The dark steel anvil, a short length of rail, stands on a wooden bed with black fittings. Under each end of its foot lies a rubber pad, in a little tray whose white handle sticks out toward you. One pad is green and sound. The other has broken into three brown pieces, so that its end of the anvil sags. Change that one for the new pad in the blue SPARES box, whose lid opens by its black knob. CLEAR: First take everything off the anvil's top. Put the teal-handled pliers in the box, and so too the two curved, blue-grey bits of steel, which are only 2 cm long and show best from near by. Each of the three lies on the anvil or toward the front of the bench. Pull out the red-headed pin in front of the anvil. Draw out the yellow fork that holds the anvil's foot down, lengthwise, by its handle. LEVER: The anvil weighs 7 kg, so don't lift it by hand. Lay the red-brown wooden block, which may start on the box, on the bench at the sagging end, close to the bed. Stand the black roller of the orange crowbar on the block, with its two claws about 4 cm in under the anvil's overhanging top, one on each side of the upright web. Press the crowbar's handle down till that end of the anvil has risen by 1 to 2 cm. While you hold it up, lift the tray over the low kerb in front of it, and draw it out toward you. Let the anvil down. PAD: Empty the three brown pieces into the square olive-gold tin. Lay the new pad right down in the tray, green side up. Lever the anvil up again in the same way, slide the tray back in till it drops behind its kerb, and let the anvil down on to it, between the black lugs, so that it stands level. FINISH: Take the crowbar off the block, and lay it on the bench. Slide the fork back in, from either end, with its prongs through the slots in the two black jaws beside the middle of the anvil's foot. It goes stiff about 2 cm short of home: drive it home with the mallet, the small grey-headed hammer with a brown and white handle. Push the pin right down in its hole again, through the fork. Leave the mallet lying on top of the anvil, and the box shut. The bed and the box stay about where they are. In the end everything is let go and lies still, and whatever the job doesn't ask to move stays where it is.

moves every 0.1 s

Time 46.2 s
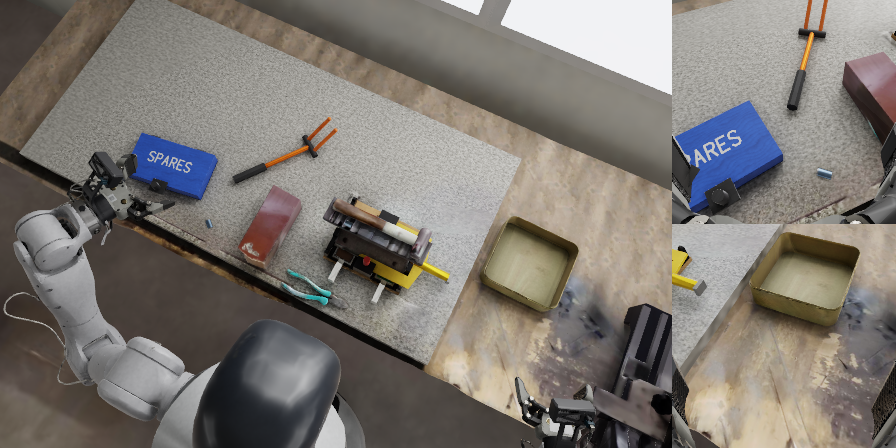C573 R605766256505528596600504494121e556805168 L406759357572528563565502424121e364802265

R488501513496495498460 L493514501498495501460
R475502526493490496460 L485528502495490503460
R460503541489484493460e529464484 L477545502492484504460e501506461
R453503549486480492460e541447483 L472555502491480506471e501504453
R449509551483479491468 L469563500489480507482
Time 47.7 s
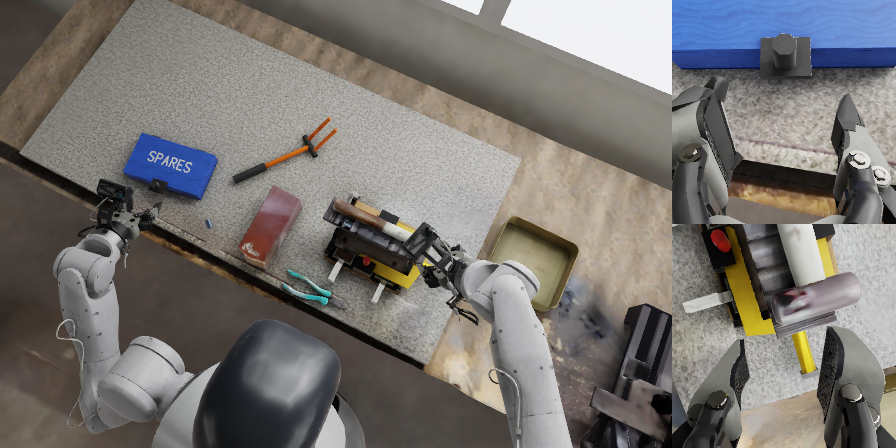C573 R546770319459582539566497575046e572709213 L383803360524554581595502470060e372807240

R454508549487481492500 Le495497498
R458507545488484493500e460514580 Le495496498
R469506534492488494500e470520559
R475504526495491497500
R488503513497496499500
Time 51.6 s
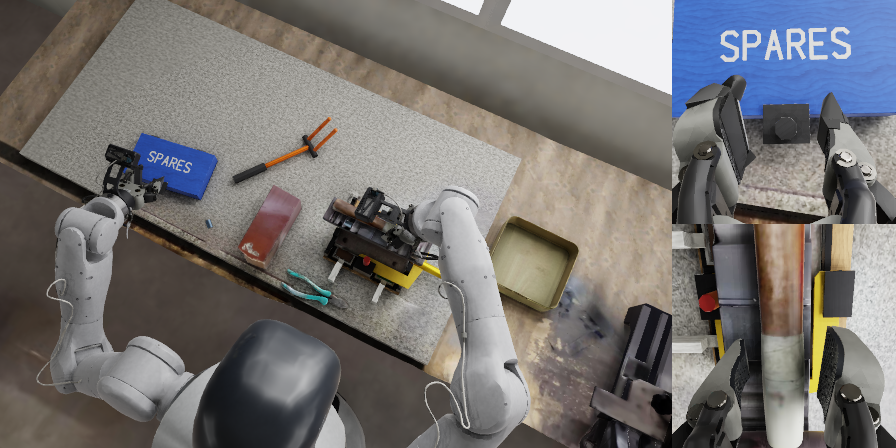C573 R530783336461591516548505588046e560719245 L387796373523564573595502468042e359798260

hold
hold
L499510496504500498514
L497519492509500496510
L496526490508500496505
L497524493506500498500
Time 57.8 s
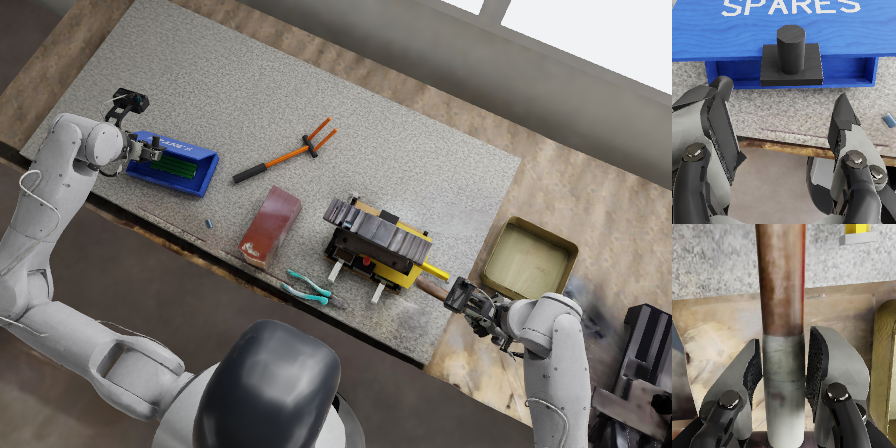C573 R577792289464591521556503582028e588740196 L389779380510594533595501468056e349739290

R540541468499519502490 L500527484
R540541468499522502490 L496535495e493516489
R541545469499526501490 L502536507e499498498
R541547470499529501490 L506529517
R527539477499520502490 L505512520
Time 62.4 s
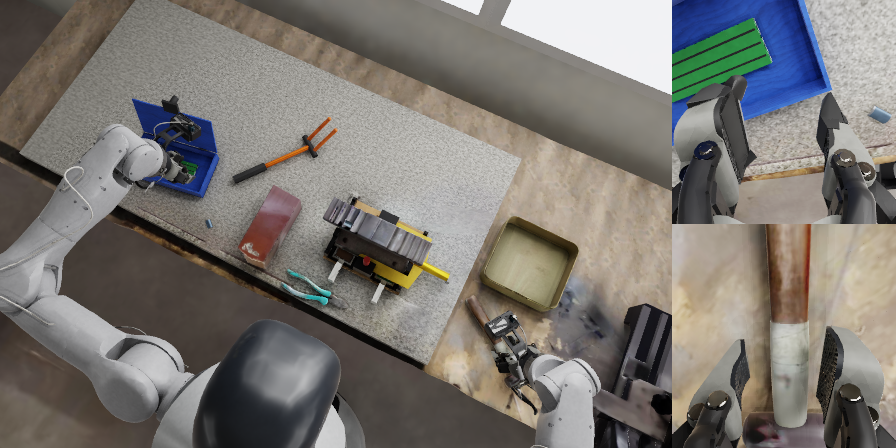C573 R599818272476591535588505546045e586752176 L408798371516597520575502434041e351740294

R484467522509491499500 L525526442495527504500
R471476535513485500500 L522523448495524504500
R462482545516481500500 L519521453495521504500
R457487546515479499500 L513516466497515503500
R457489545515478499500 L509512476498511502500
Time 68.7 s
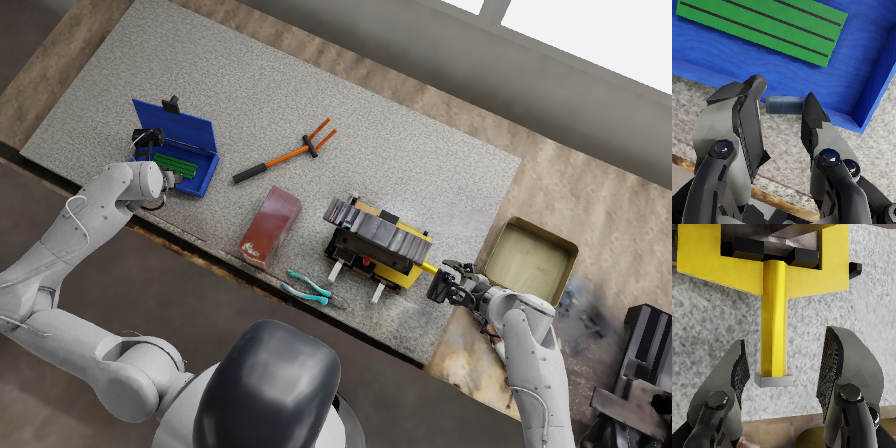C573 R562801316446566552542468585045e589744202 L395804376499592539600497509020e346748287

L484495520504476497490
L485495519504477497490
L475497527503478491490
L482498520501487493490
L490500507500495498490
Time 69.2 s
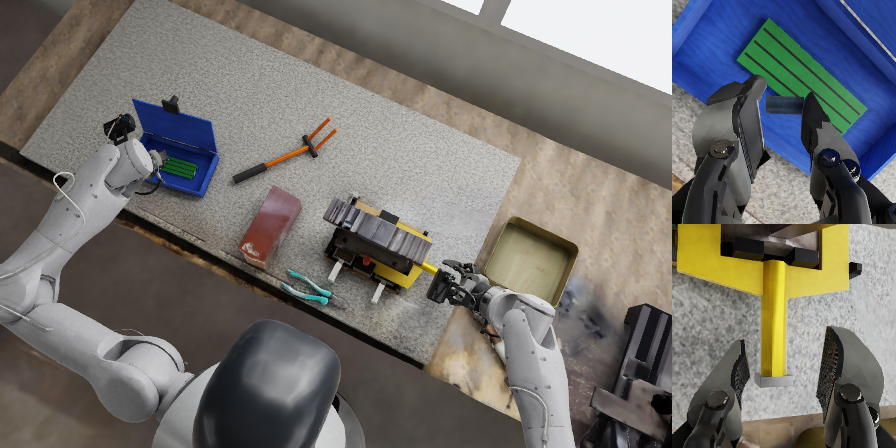C573 R562801316446566552542468585045e589744202 L386802386494591542591488540020e348745290

hold
hold
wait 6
L492500507503498497490
L484501513505497495490
L475503517507495494490
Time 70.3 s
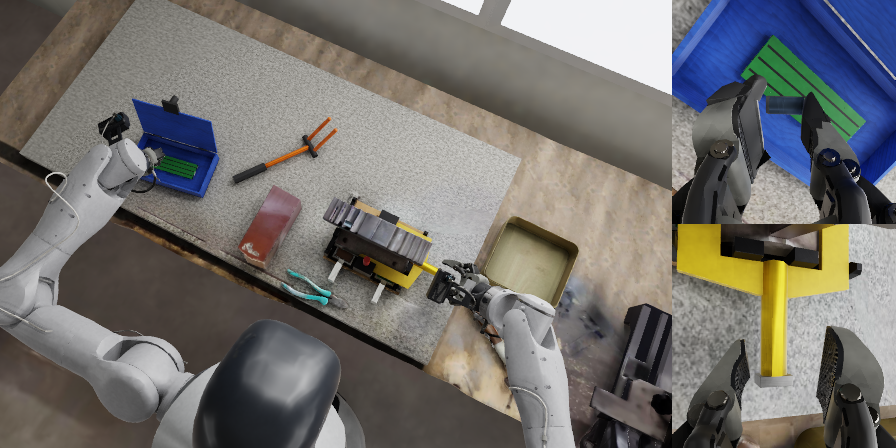C573 R562801316446566552542468585045e589744202 L383803389497589546589481541020e347747289

L474504518507495493490
L479504514505496494490
L484503510504497496490
L492501505502498498490
L496501501
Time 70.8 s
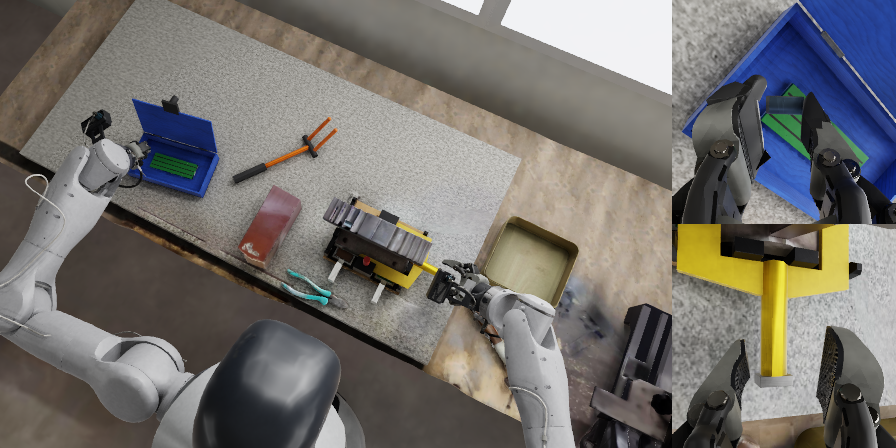C573 R562801316446566552542468585045e589744202 L375804394502585553585471544020e346749286

hold
hold
Le499494499
Le499489499
Le500487500
L499504499
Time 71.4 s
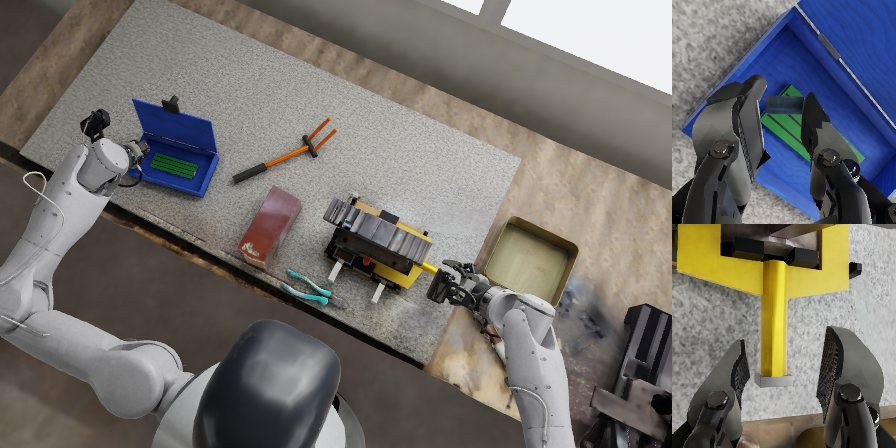C573 R562801316446566552542468585045e589744202 L375803395502585553585471544020e346747286

L499504499
hold
hold
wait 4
L500500500493500497490
L499501499485499495490
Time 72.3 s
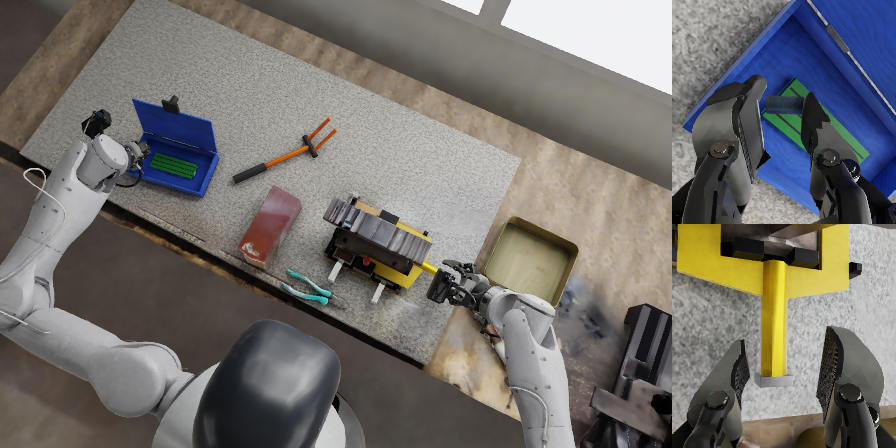C573 R562801316446566552542468585045e589744202 L375804394504589546584473546020e347746288

L497499502481498494490
L498498502479497492490
L498497503484497494490
L497499503489498497490
L498500501494499499490e512489512
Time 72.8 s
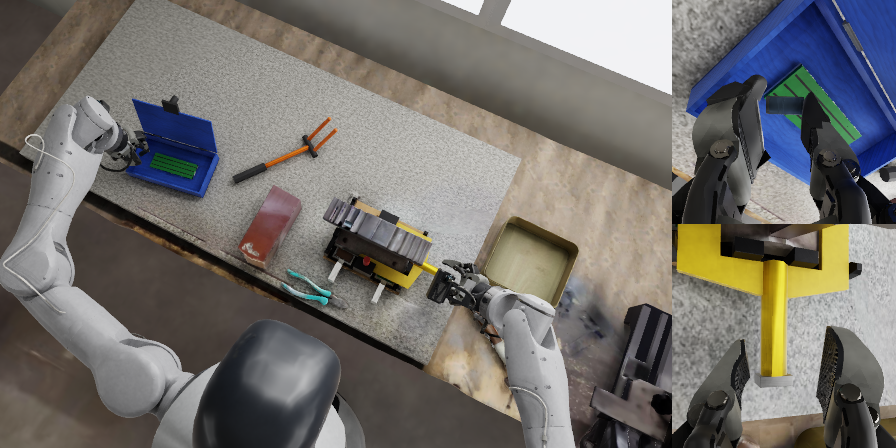C573 R562801316446566552542468585045e589744202 L375805394513597519581479555020e357742301

L498500501e505491504
L498498501
hold
hold
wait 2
Le502489500
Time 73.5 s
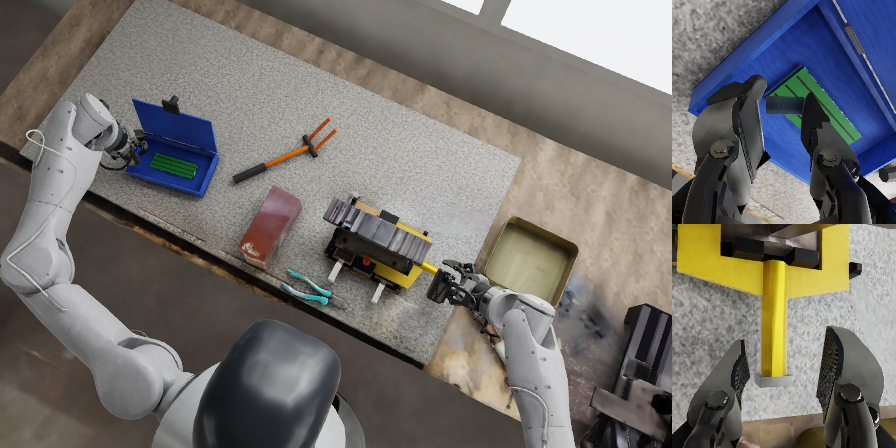C573 R562801316446566552542468585045e589744202 L375804394513597518580479556020e358739303

Le506476501
L497499500e510467501
L495498499e514466502
L493498499e517467503
L495499499e521470505
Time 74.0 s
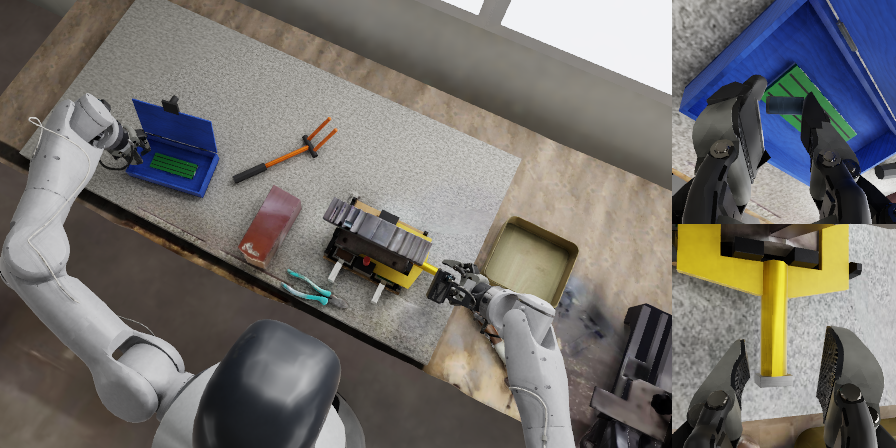C573 R562801316446566552542468585045e589744202 L376804394514597519580478556020e365725304

L495500499e524473507
L494501498e527475508
L494501498e529479509
L494501498e531483510
L495503497e533487511
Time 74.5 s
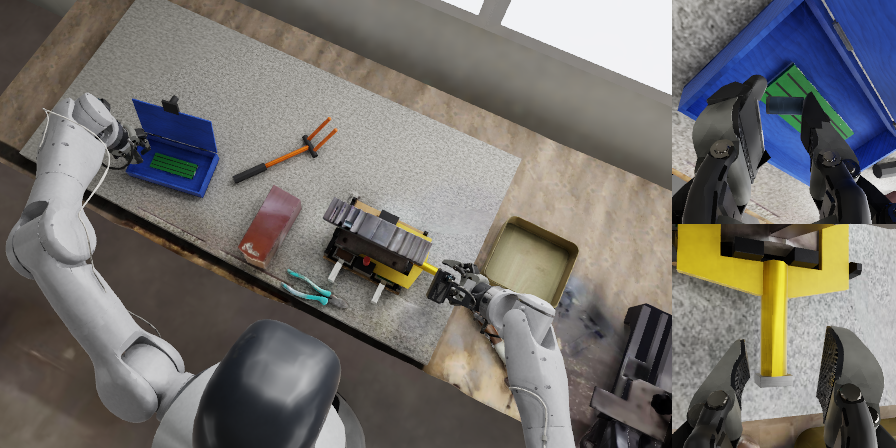C573 R562801316446566552542468585045e589744202 L376804395514597519580477555020e378714308

L494503497e534491512
L494503497
L495503496
L499502498
hold
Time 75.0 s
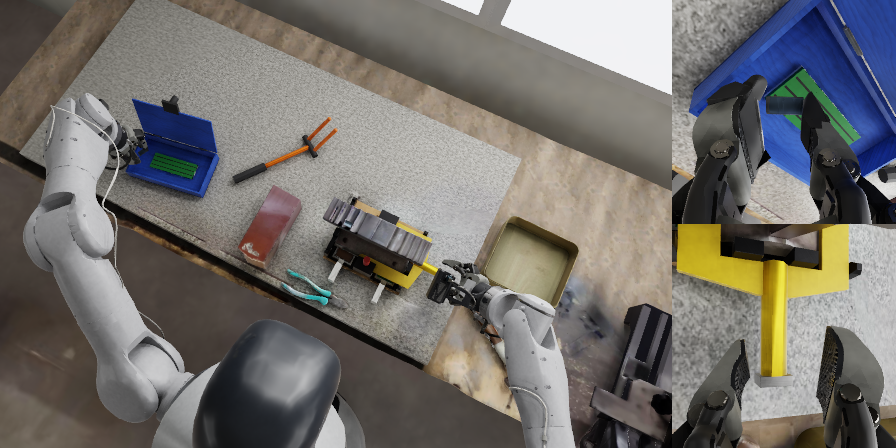C573 R562801316446566552542468585045e589744202 L374804394512597519580479556020e386711311

L500502499
L500501499
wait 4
L500502500501494503490
L500503500502488508490
L502504500503483512490
L502504501505479514490
L503505500505478515490
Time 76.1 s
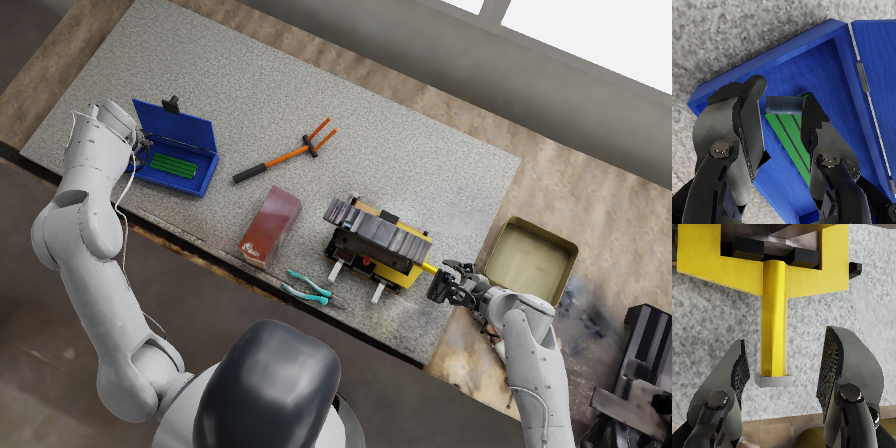C573 R562801316446566552542468585045e589744202 L373806396487596525563488577020e393707310

L504505499504479515490
L504510499502482513490
L503515498500484510490
L501517499499488507490
L501516500498491505490e522518513
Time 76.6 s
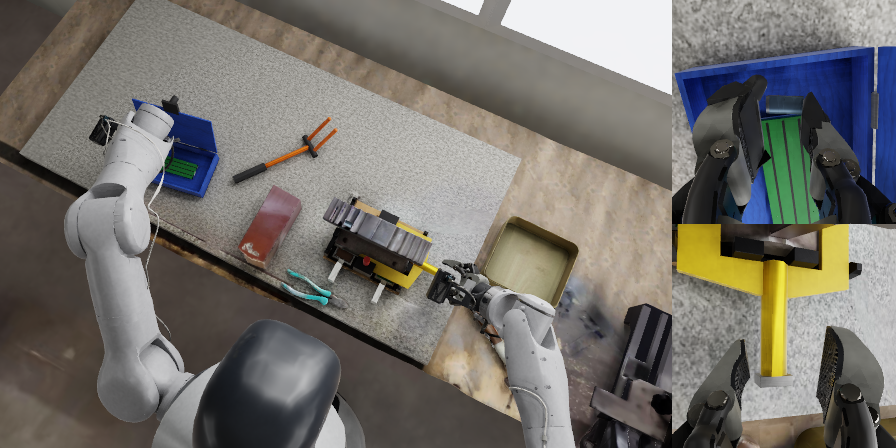C573 R562801316446566552542468585045e589744202 L374811395463591520539496592020e403710314

L500510500499495503490e516511508
L498503501
L498500500
hold
hold
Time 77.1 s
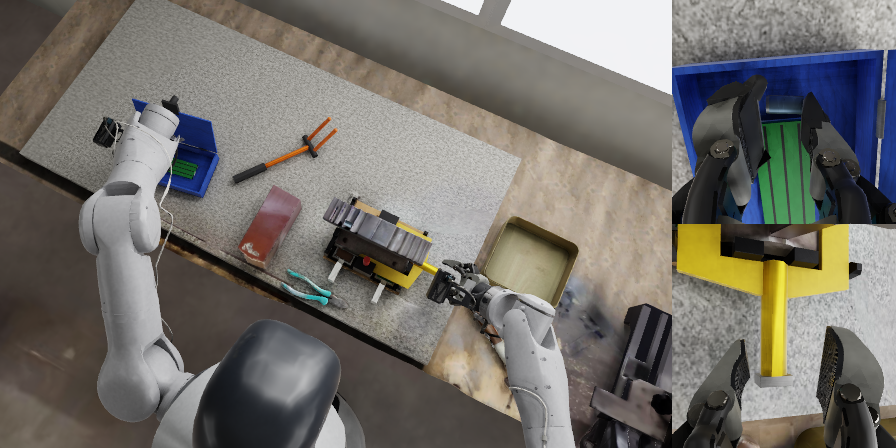C573 R562801316446566552542468585045e589744202 L373813395461590518537497593020e407713316

L499500500500500500539
L499500500500500500539
L511496496499500499532
L523492492498499499512
L537493488498498498500e528490494
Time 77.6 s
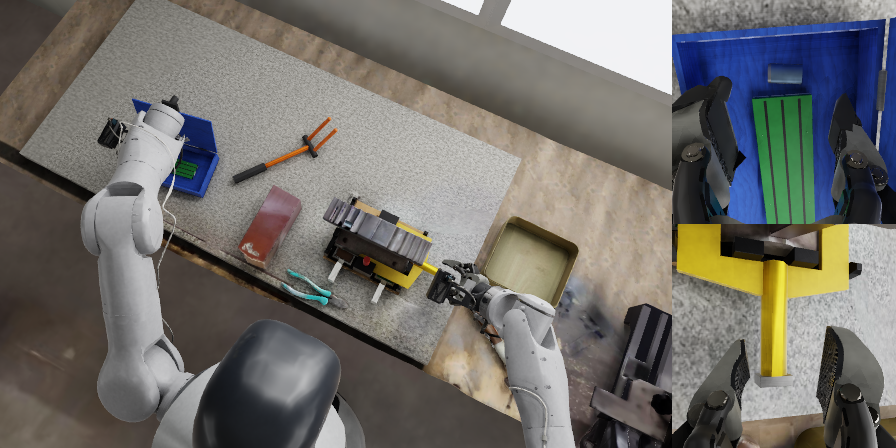C573 R562801316446566552542468585045e589744202 L380811393462591516535498594057e409711315

L544497486497497497500e533493494
L537502486496498498500
L529506489497498498500
L515512493
L505515497
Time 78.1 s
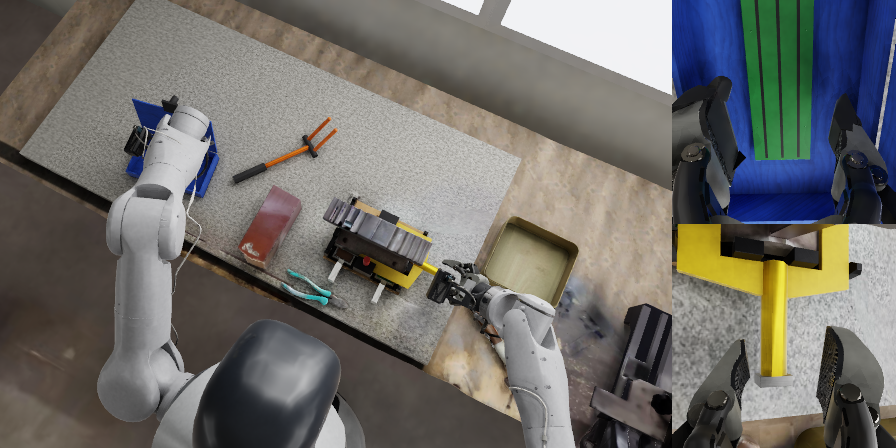C573 R562801316446566552542468585045e589744202 L394813389465593512532500595057e419710314

L499511498e507507503
L500505498e506503501
hold
hold
hold
hold
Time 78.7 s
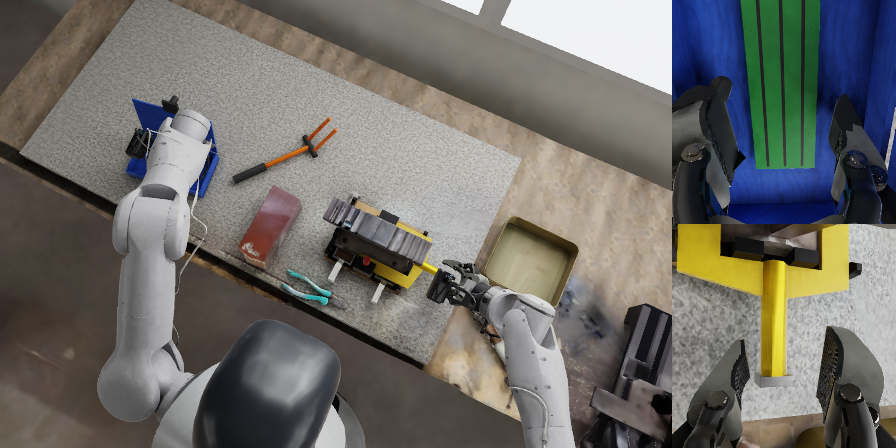C573 R562801316446566552542468585045e589744202 L394815388465593511532500595057e421711314

L500500500500500500460
L500500500500500500460
L500500500500500500460
L500500500500500500460
L500500500500500500460
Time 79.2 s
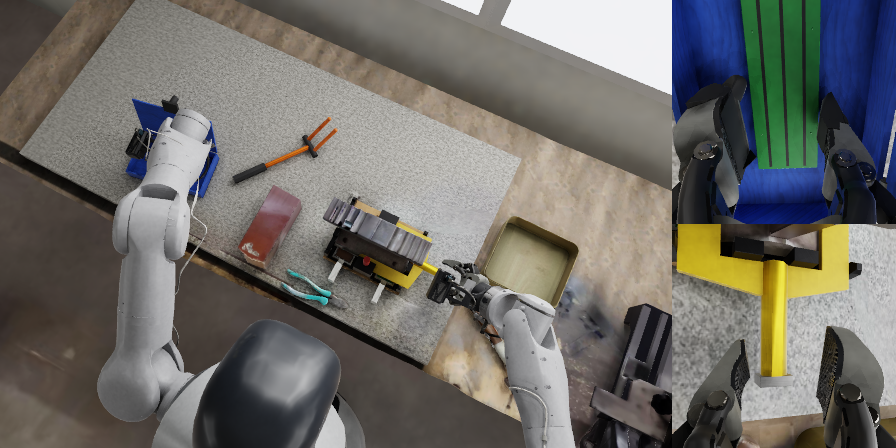C573 R562801316446566552542468585045e589744202 L394815388465593511532500595042e420711314

L500500500500500500460
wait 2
L500485500
L500470500
L502465499501507500490
L505471496500514500490
L509484489500523499490e502474479
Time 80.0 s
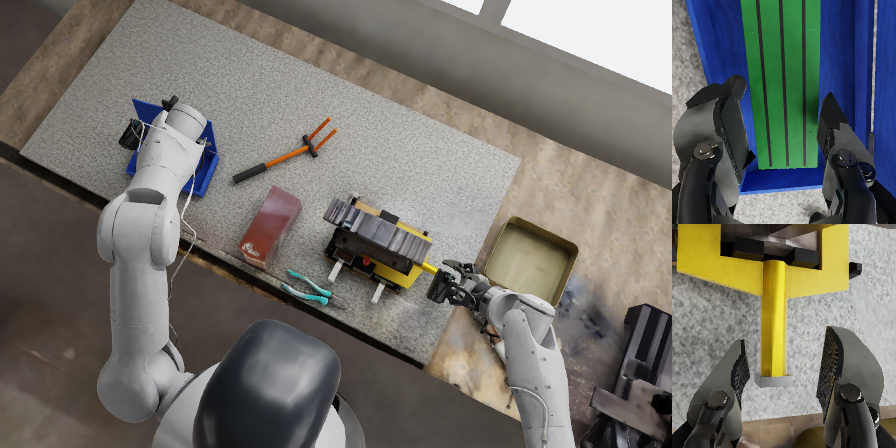C573 R562801316446566552542468585045e589744202 L395804387467593517546500589042e418702308

L512494486500530499490e501475477
L508499479499532501490
L510499482499532499490
L511499481499531499490
L510499482500531499490
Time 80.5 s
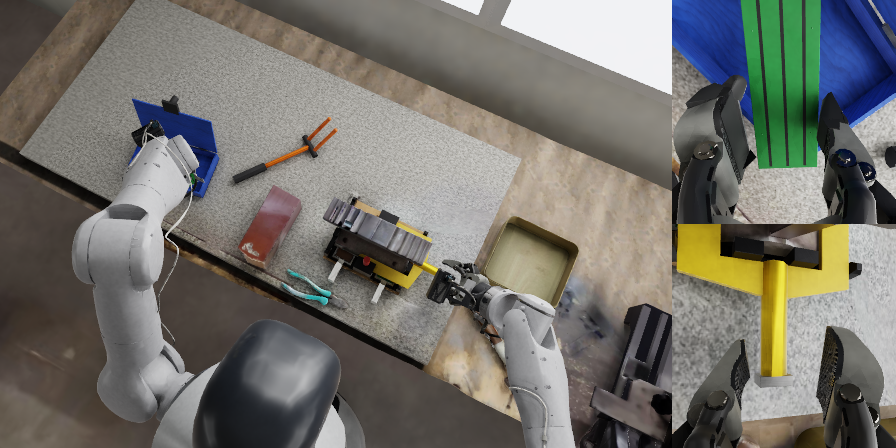C573 R562801316446566552542468585045e589744202 L402803379482593532588500548042e416692298

L510500482500531500490
L509500482499531500490
L509500483499530500490
L508499484500528499490
L508500484500526499490
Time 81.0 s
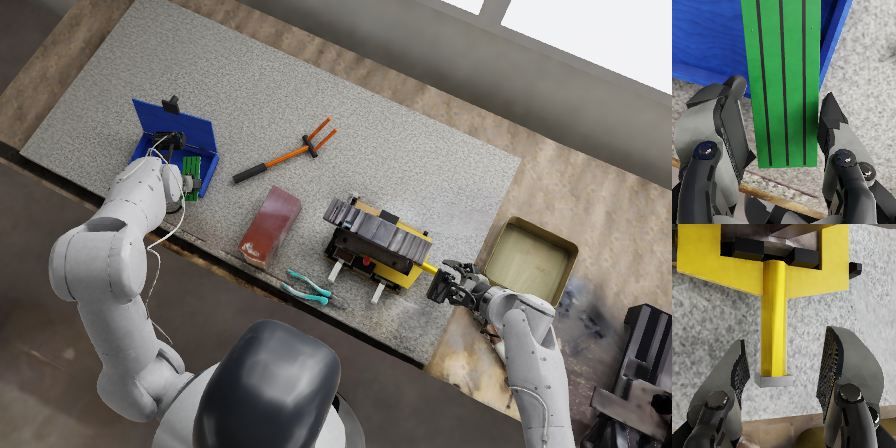C573 R562801316446566552542468585045e589744202 L408803370503593536600500494042e411687292

L508500485500524500490
L513501480500529500490
L516501476501534500490
L523504465501537500490
L530507457500538500490
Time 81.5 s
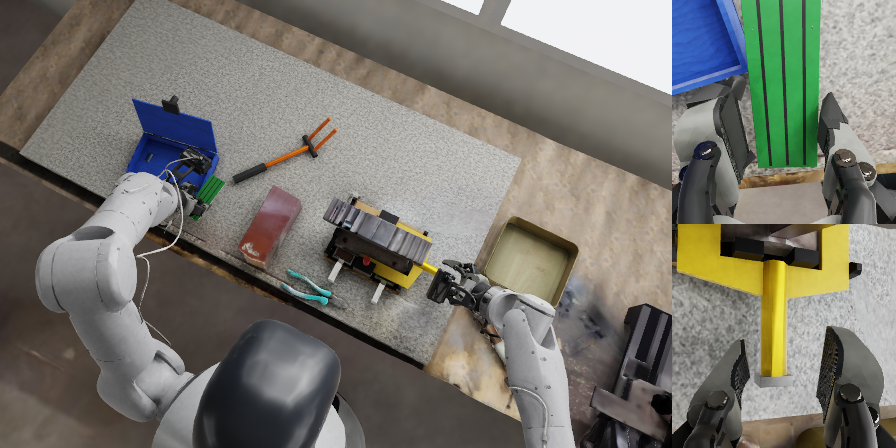C573 R562801316446566552542468585045e589744202 L417805356522593529579500438042e409685289

L525511464499527500490
L517513478500515499490
L508517490501507500490
L504519495
L502519498
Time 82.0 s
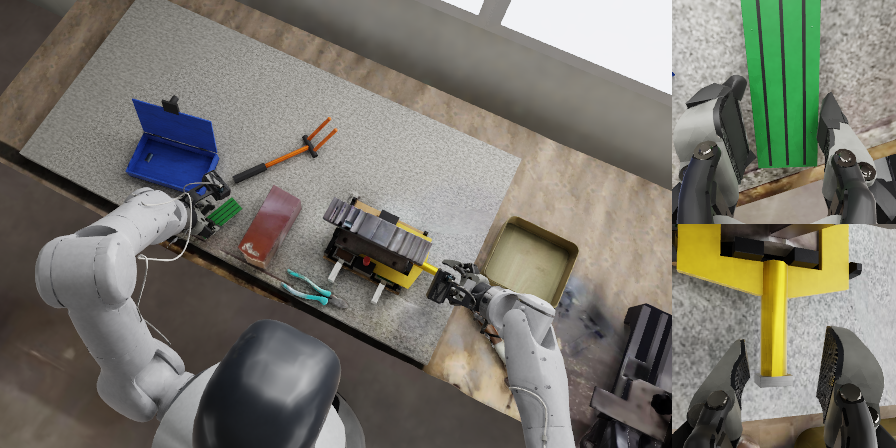C573 R562801316446566552542468585045e589744202 L423812348527593524565501424042e408686290

L501518499
L500511499
L501504500
L501500502
hold
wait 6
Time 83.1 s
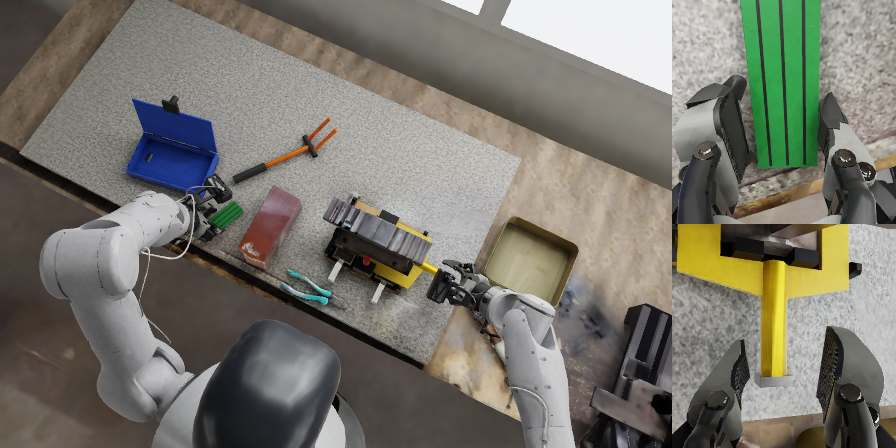C573 R562801316446566552542468585045e589744202 L423816348528593524564501423041e408688294

L500500500500500500517
L500500500500500500517
L500500500500500500516
hold
hold
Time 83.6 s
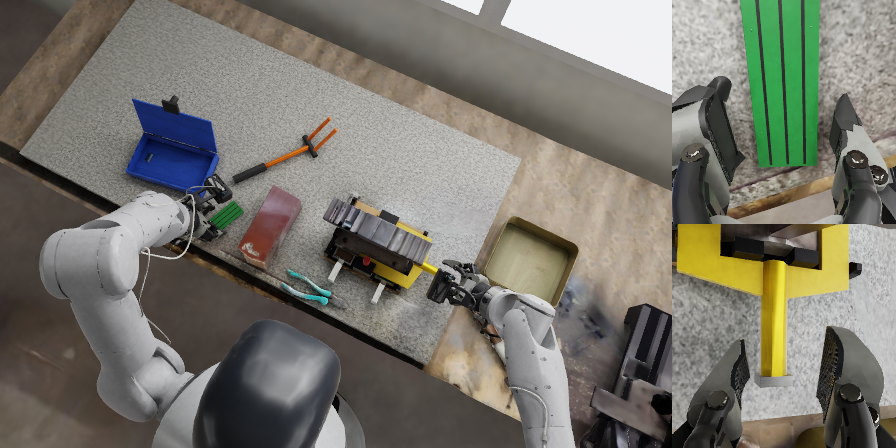C573 R562801316446566552542468585045e589744202 L423816348528593524564501423058e408688292

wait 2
L500484500
L501469499
L512454491501505499500
L523449480501509499500
L538462471501518499500
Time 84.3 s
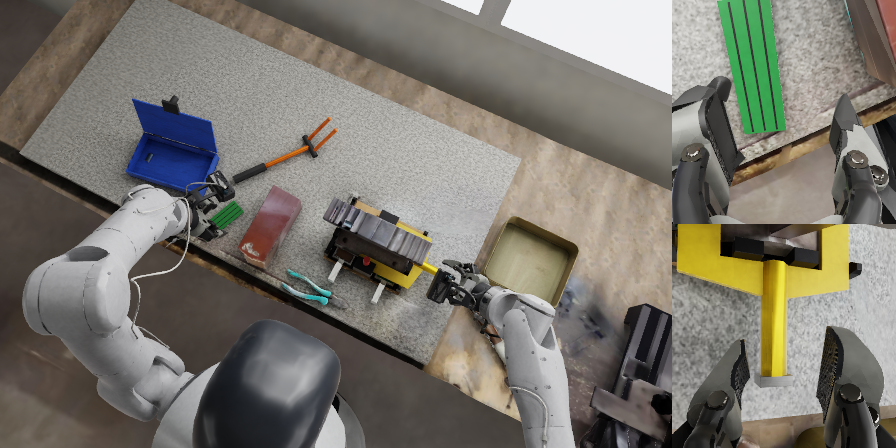C573 R562801316446566552542468585045e589744202 L430799342531593520556500417058e409681279

L548477466501525499500
L553490462500529499500
L553495463500530499500
L553499463499530499500
L553502463499530499500
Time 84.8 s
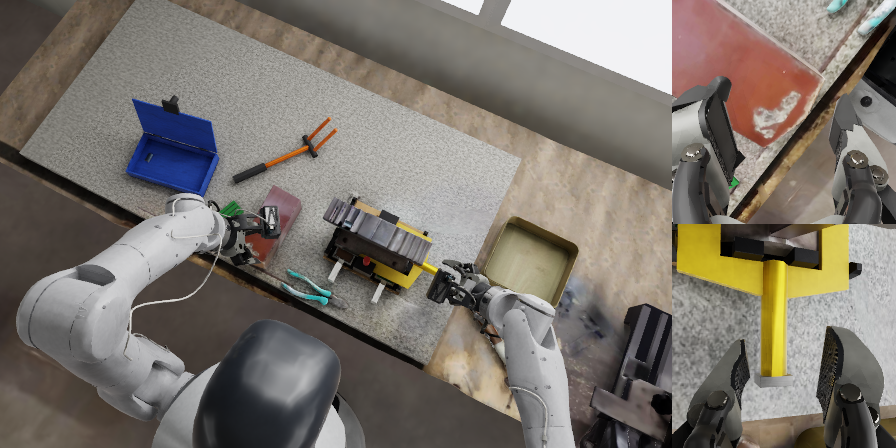C573 R562801316446566552542468585045e589744202 L455795324538592503508499400058e411679273

L556508462500532499500e504506519
L559512459500534499500e510509527
L554518463499531499500
L546522469500527499500
L531519478500519499500
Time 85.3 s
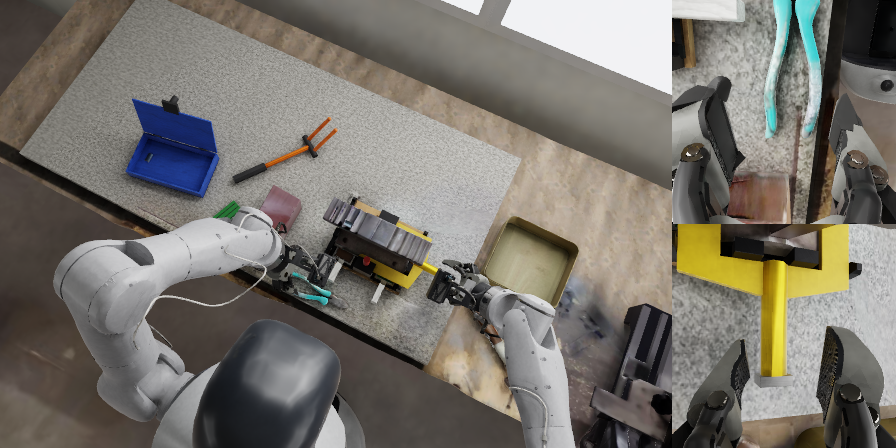C573 R562801316446566552542468585045e589744202 L480802307536592484458501409058e417683284

L522514483499513500500
L510507493500506500500
L503503497
hold
L499501499
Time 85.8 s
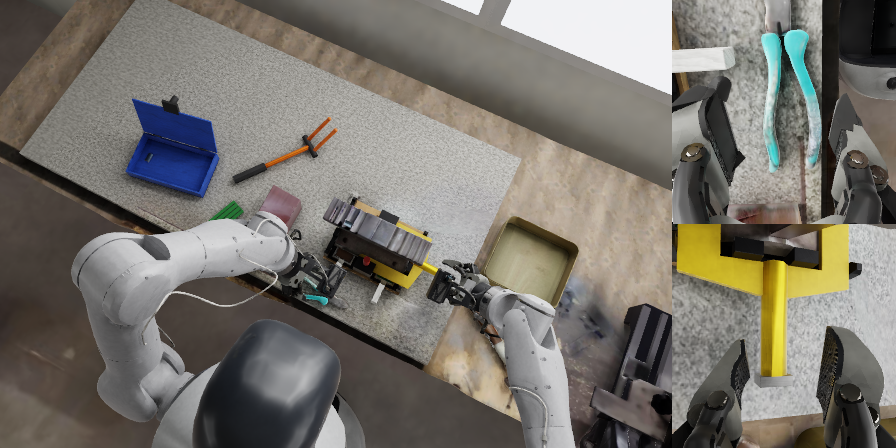C573 R562801316446566552542468585045e589744202 L484805304535592481450501413058e421686288

L499501499
L499501499
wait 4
L499510500500500500508
L499520500500500500508
L498523498499499501505
L498521498
L499517499
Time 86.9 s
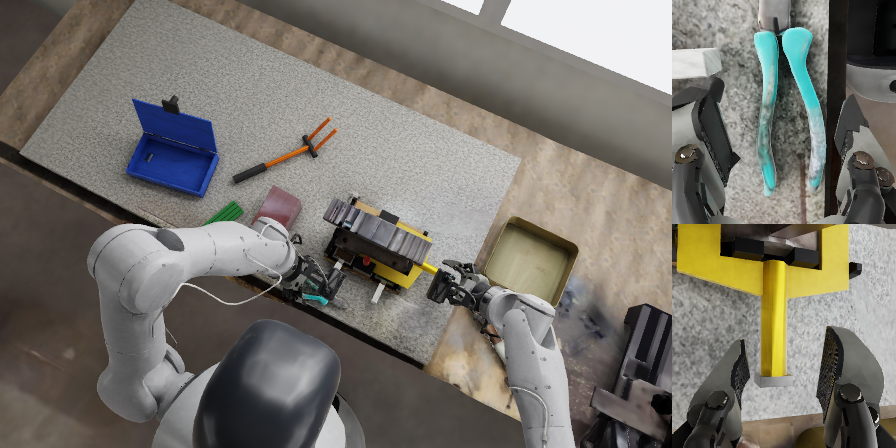C573 R562801316446566552542468585045e589744202 L483813304535592481451501413065e425689292

L498515499
L499508500
L500503500
hold
hold
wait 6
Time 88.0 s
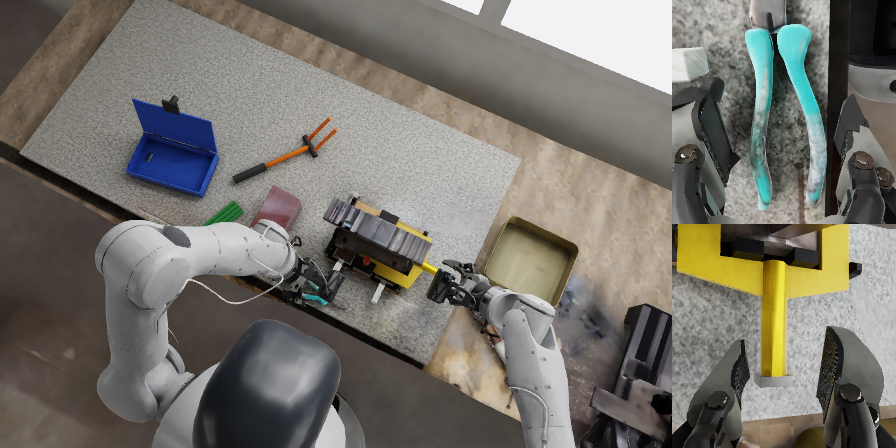C573 R562801316446566552542468585045e589744202 L483816304535592481451500413065e426691294

L500500500500500500460
L500500500500500500460
L500500500500500500460
L500500500500500500460
L500500500500500500460
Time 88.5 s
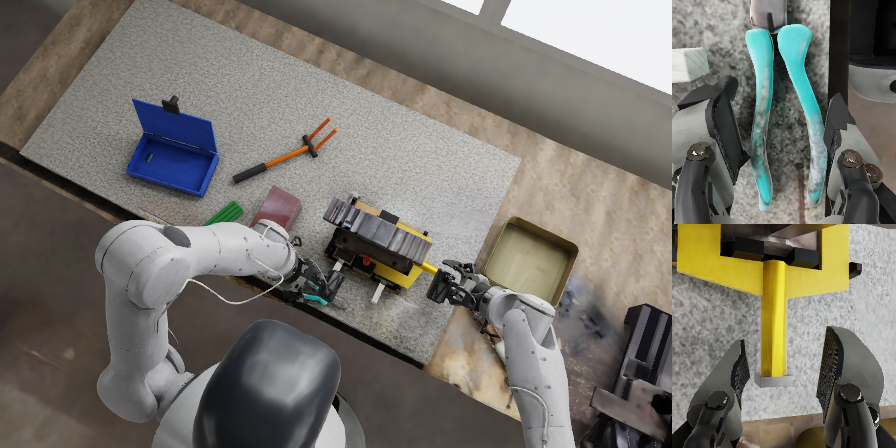C573 R562801316446566552542468585045e589744202 L483816304535592481451501413050e426691294

L500500500500500500460
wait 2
L499491501
L499483502
L500480504
L499481503
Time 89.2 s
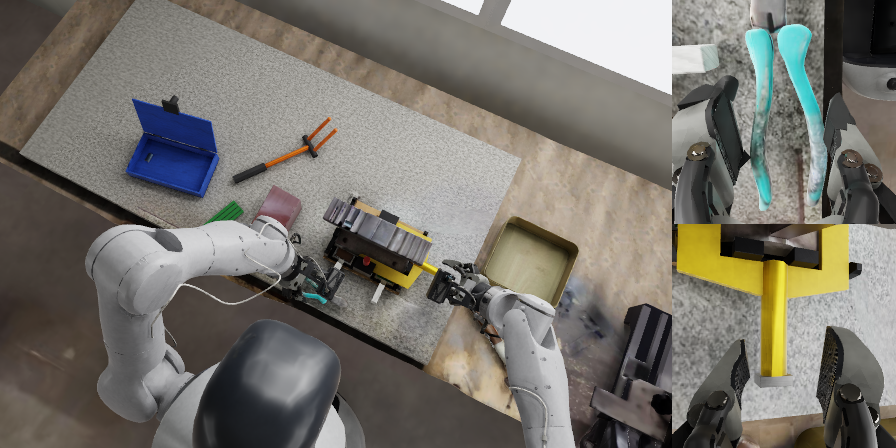C573 R562801316446566552542468585045e589744202 L483811304535592480451500413050e424688291

L499488502
L500495502
hold
hold
L496486504500495500490
L492472507500490500490
